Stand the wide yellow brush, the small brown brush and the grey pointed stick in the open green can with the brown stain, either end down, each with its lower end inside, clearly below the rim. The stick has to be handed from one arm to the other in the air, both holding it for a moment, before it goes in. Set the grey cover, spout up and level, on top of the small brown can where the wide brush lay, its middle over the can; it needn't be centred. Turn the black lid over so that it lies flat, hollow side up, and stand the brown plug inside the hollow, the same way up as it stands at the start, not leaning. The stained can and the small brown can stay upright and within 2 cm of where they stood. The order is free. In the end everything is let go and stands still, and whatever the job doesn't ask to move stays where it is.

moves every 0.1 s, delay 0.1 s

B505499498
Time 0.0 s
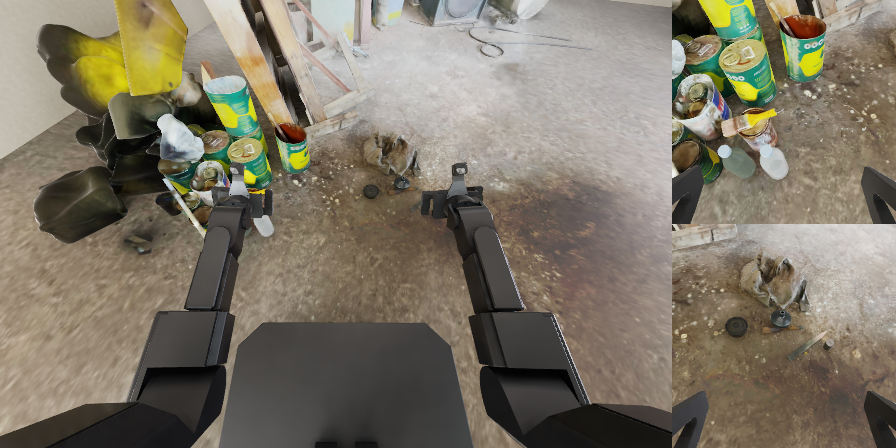C560 R576630350508554584599485500099e582606233 L439630351491553584599514502099e433607233

R501499501 B510499498
R501499501 B515498498
B519498498
B520498498
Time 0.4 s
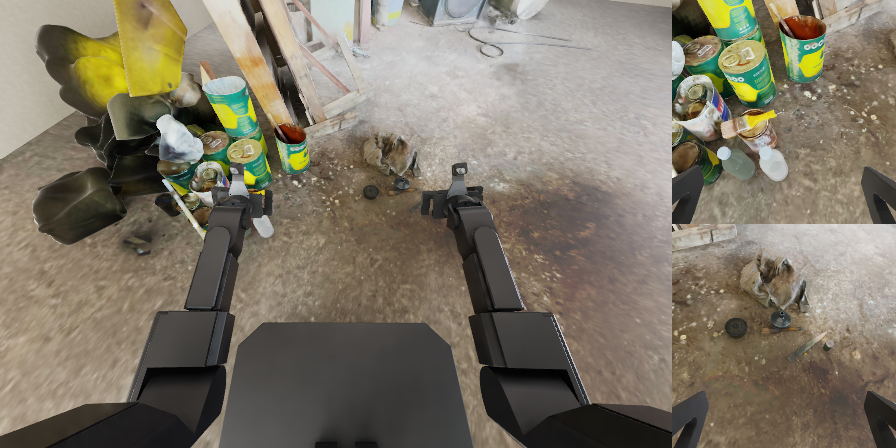C560 R576630351508553584599485500099e582606233 L439630351491553584599514502099e433607234

B521497497
B520497497
B520497497
B520497497
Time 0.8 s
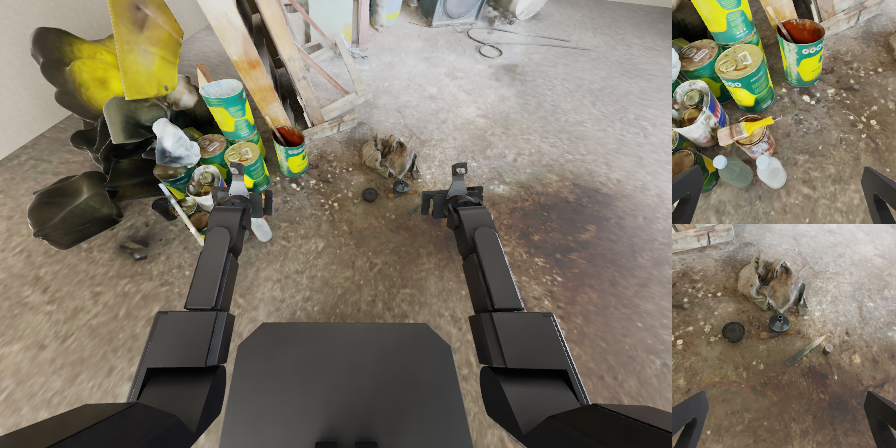C560 R575628351509553584599485499099e580605233 L438628352491553584599514502099e432605234

B521497497
B521498497
B521498497
B521498497
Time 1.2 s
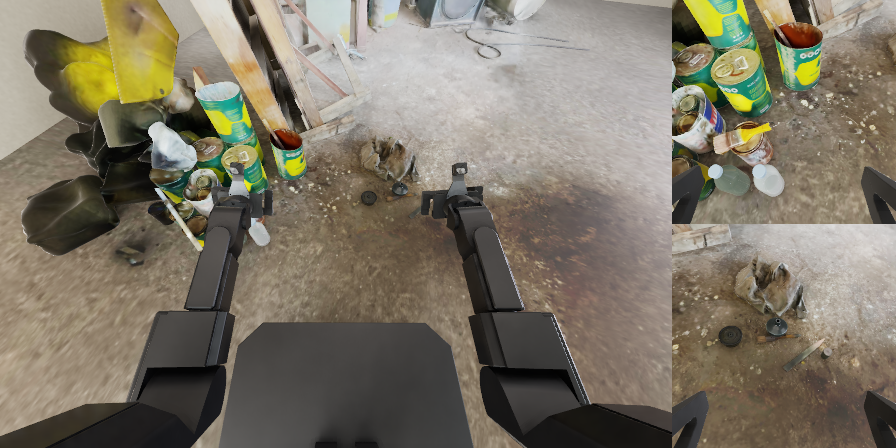C560 R578630352508553584599485500099e584607234 L441630352491553584599514502099e435607235

B521497497
B520497498
B520497498
B520497498
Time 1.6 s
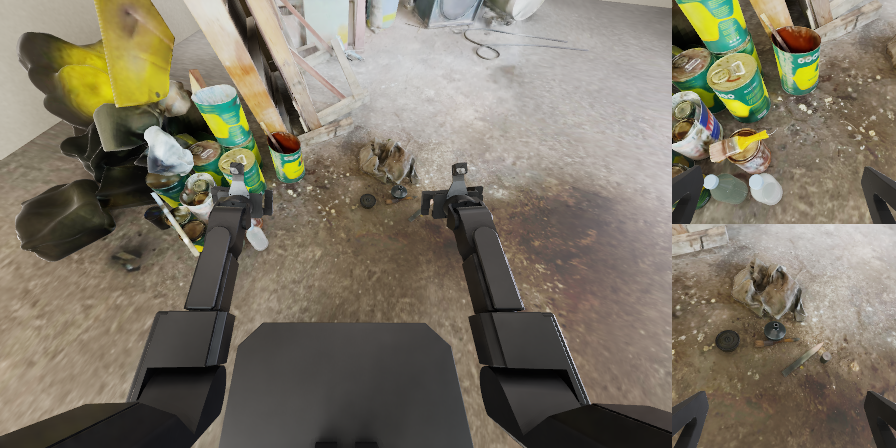C560 R576628355509553584599485500099e582604237 L439628355491553584599514502099e433605238

B520497497
B521497497
B521497497
B521497497
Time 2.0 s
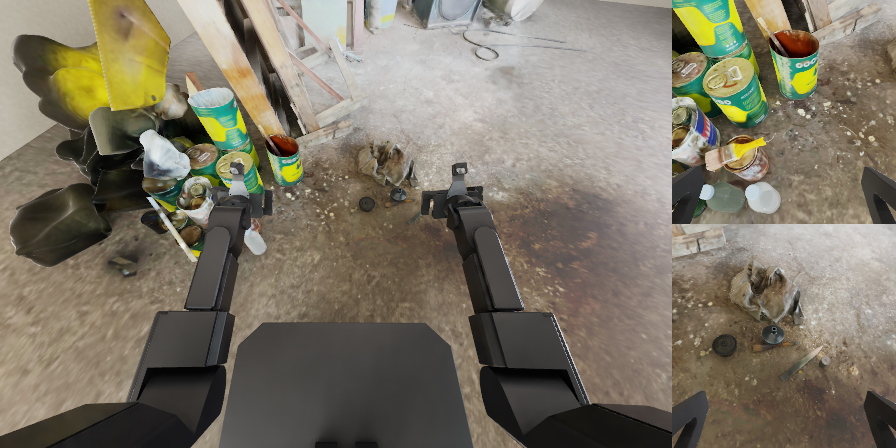C560 R576630352509553584599485500099e581606235 L439630353491553584599514502099e433607236

B521497497
B520497497
B520498497
B520498497
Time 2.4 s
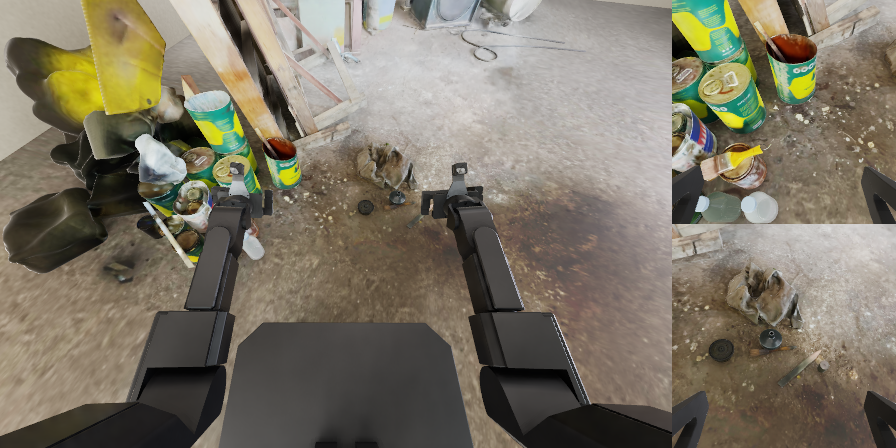C559 R574628355509553584599485499099e579605238 L438628357491553585599514501099e431605239

B520498498
B521497498
B521497497
B521497497
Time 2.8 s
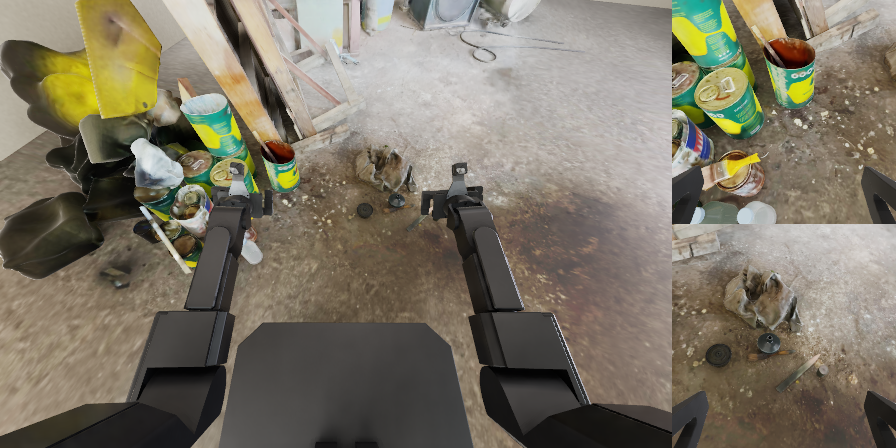C560 R579629350508553584599485500099e585606232 L443629351491553585599514502099e437606233

B521497497
B521497497
B520497497
B520497497
